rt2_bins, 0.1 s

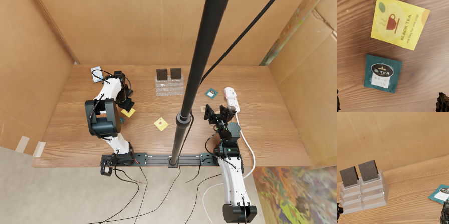R 242 -220 202, 99 15 -3, 13 -93 -35, 86. L 287 310 118, -2 17 -99, -37 -92 -15, 84. Camera -170 41 899, 48 -1 -88, -1 -100 1

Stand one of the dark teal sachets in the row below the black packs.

0 128 128 128 128 128 128 0 120 139 122 127 142 126 0
